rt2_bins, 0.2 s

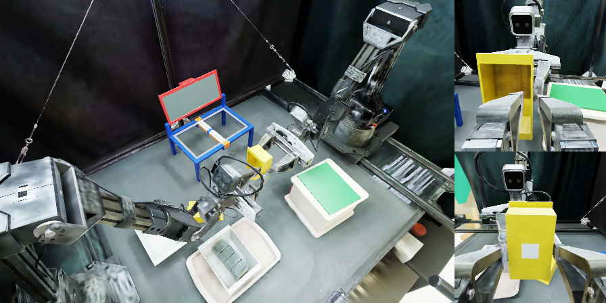R 15 -34 182, 0 100 -1, 100 0 0, 54. L -11 -4 180, 8 -100 0, -100 -8 2, 14. Camera -246 265 681, 53 -38 -76, -59 -81 0

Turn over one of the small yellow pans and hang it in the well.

0 128 128 128 128 128 128 201 128 128 129 128 128 128 255
